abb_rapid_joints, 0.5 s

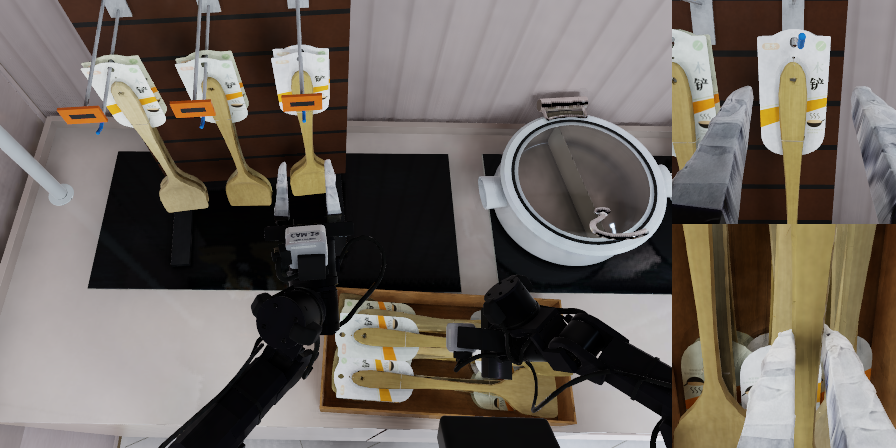R joints 45 102 -85 45 4 -44, 258 -60 157, 15 38 -91, 99 -4 15, 16. L joints -34 87 -69 -56 34 21, 391 210 501, 91 10 40, 11 -99 0, 49. Camera 72 161 1042, 42 2 -91, 3 -100 0
T_ROB_R: MoveAbsJ [45.3,101.9,-84.9,45.1,4.4,-44.2], vmax, fine, tool0;
T_ROB_R: g_MoveTo 16.3;
T_ROB_L: MoveAbsJ [-34.3,87.2,-68.8,-56.0,34.4,21.3], vmax, fine, tool0;
T_ROB_L: g_MoveTo 49.2;

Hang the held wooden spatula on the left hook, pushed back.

T_ROB_R: MoveAbsJ [45.6,101.6,-84.8,44.7,4.1,-44.0], vmax, fine, tool0;
T_ROB_R: g_MoveTo 0.0;
T_ROB_L: MoveAbsJ [-34.7,87.2,-68.5,-55.4,34.9,21.5], vmax, fine, tool0;
T_ROB_L: g_MoveTo 49.7;
